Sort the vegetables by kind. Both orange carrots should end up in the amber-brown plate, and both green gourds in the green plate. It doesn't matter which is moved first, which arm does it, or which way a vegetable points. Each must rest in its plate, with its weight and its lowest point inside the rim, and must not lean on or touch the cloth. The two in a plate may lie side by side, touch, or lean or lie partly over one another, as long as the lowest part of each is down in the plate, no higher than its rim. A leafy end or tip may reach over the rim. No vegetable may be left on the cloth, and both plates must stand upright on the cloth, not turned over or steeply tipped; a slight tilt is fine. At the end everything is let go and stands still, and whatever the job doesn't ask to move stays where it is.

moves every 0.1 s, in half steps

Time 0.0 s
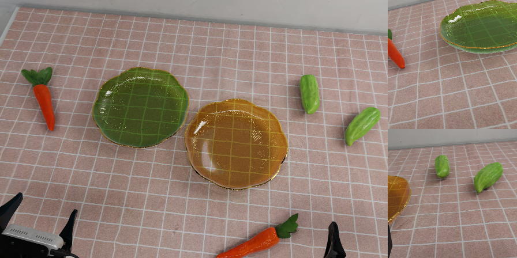C560 R572657290512525596599503486100 L427661302518534592595518475100

L496480504492496499463
L493460509486492497463
L487426529471484493477
L483404548463476490500
L478400581457470488500
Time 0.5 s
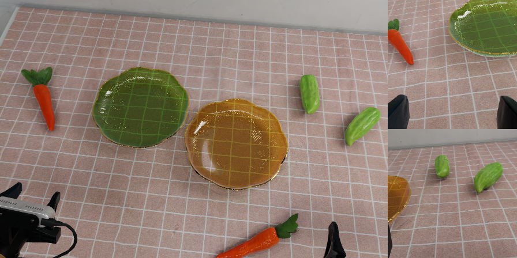C560 R572657290512525596599503486100 L425649307510549587597513481064

L476408605452466487500
L475436627450466485500
L474458639452464485500
L466488644454464486500
L462508644458464486500
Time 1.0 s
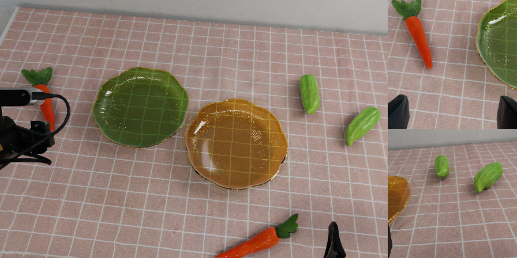C560 R572657290512525596599503486100 L420638334497574567600501503064

L454532639461466490500
L451552636461468490500
L446566624465468491500
L443580616467468491500
L442592602469470491500
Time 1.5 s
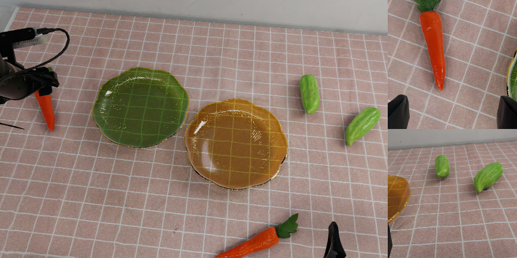C560 R572657290512525596599503486100 L410651361491590543597498525064

L443598592469472493500
L449592571473474493500
L455586557477478494500
L464568538483482496500
L469554527486484497500
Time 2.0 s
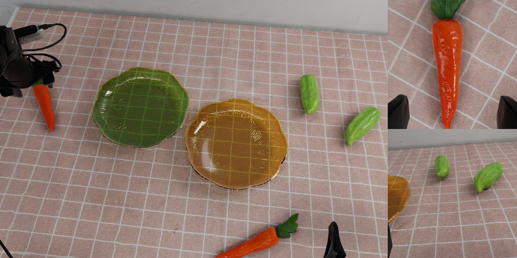C560 R572657290512525596599503486100 L401669375489596526592500539064

L478536518490488499500
L483524512494492499500
L488510505
L492504501
L496500500
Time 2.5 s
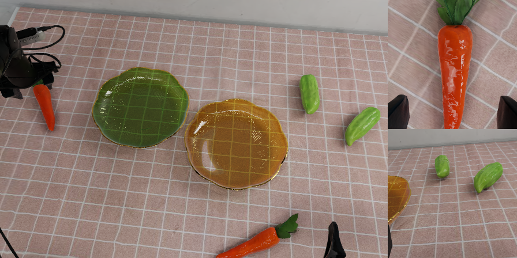C560 R572657290512525596599503486100 L399673377489597522591501542064

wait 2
L494518505
L491536509
L487564515500502500500
L486582521
L488586521
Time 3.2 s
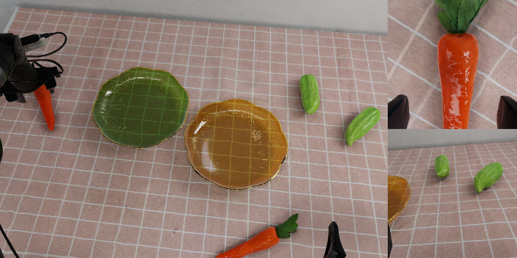C560 R572657290512525596599503486100 L397682379489597522591501542064

L490580519
L491560515
L493546513
L497526506500502500477
L498514504500502500477
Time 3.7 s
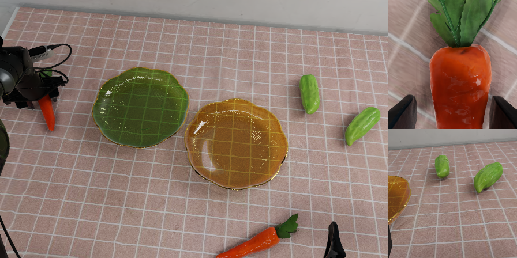C560 R572657290512525596599503486100 L396693381489597521591501542047

L498504504502502500488
L498500504
L498500504
hold
L500502502502500500460
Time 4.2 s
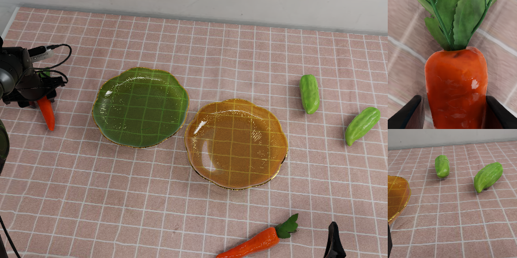C560 R572657290512525596599503486100 L396693382489597522591501541038

L502502500500500500460
L502502500500500500466
L502502498500500500467
L502502498498500500467
hold
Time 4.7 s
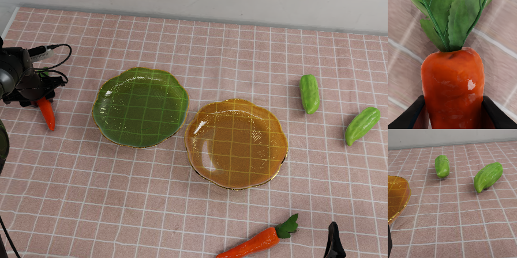C560 R572657290512525596599503486100 L396693382489597522591501541034

hold
hold
hold
hold
hold
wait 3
